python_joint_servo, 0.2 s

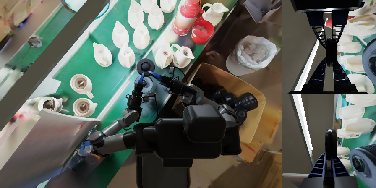R joints -29 -25 47 -107 -37 9 -8, 397 162 332, 51 86 0, 3 -1 -100, 18. L joints 15 66 -30 -134 -82 38 62, 387 210 332, 95 -31 3, 2 -1 -100, 18. Camera 62 237 1509, 16 -1 -99, -2 -100 1
right.servo_j([-0.505, -0.441, 0.820, -1.864, -0.640, 0.153, -0.147])
right.gripper.move(0.018)
left.servo_j([0.258, 1.150, -0.521, -2.347, -1.423, 0.655, 1.074])
left.gripper.move(0.018)

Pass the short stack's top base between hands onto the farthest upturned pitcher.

right.servo_j([-0.503, -0.441, 0.823, -1.864, -0.640, 0.140, -0.147])
right.gripper.move(0.057)
left.gripper.move(0.000)
